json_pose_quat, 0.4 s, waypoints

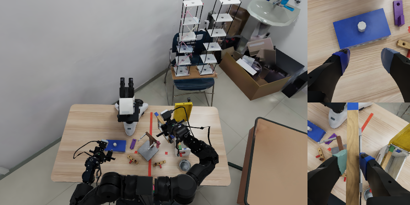R 329 -76 392, 54 34 -76, 55 -83 2, 16. L 256 274 146, 62 -18 -77, -28 -96 -1, 45. Camera -104 -26 1325, 52 1 -85, 3 -100 1
{"right": {"position": [0.329, -0.076, 0.392], "rotation": [0.091, -0.898, -0.275, -0.331], "gripper": 0.016}, "left": {"position": [0.256, 0.274, 0.146], "rotation": [0.046, 0.930, -0.134, 0.339], "gripper": 0.045}}

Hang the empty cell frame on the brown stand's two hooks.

{"right": {"position": [0.283, -0.012, 0.413], "rotation": [0.150, -0.868, -0.354, -0.315], "gripper": 0.000}, "left": {"gripper": 0.044}}
